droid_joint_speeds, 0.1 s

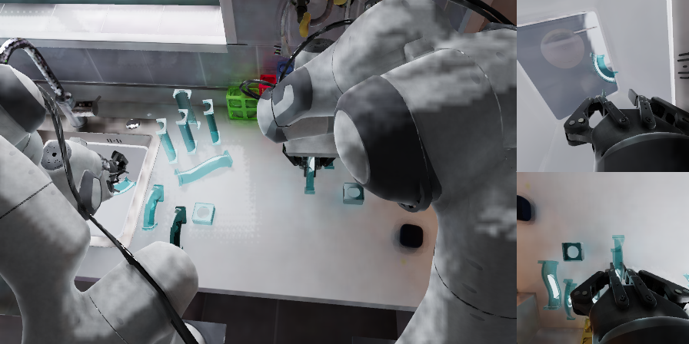R joints 35 17 -11 -132 10 140 13, 439 -29 259, -17 -1 -99, -2 100 0, 18. L joints 50 48 -6 -130 37 196 118, 468 512 106, 37 2 -93, 87 -35 34, 55. Camera -106 -12 1117, 53 11 -84, 10 -99 -6

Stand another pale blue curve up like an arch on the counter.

[0.00, 0.00, 0.00, 0.00, 0.00, 0.00, 0.00, 1.00, -0.02, 0.00, 0.02, -0.01, 0.00, 0.02, 0.01, 0.36]
